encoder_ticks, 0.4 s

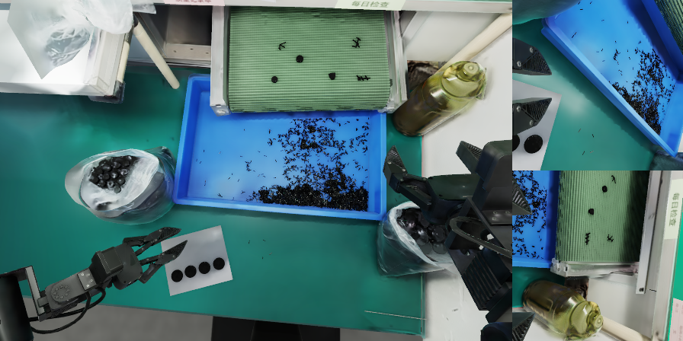R joints 45 -8 0 -153 0 49 0, 318 -233 299, 78 1 -62, 9 -99 10, 103. L joints 34 70 -44 -92 20 -29 4, 108 256 108, 43 -59 -68, -81 -59 0, 27. Camera 159 20 791, 19 8 -98, 7 -100 -7
2563,1956,2049,310,2046,2609,2043,103,2433,2844,1542,998,2280,1713,2091,27

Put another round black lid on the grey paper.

2563,1956,2049,310,2046,2609,2043,103,2427,2857,1641,710,2381,1985,2169,29
